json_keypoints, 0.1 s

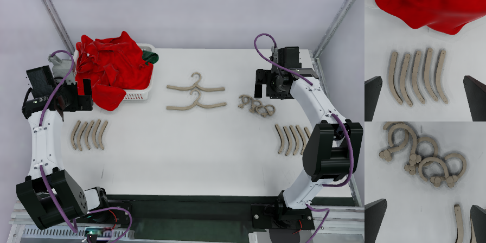R 413 -287 131, 53 0 -85, 0 -100 0, 92. L 332 394 201, 73 0 -68, 0 -100 0, 92. Camera -156 15 947, 48 2 -87, 3 -100 -1
{"right": {"points": [350.0, -287.4, 233.5, 413.0, -231.3, 131.5, 413.5, -342.9, 131.4]}, "left": {"points": [244.0, 394.4, 282.1, 332.1, 338.6, 200.7, 332.2, 450.2, 200.8]}}

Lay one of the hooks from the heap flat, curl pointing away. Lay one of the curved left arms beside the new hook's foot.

{"right": {"points": [350.1, -288.3, 232.6, 411.9, -231.6, 130.3, 413.1, -343.1, 130.1]}, "left": {"points": [244.3, 394.0, 280.8, 332.1, 338.4, 198.9, 332.1, 450.0, 199.2]}}
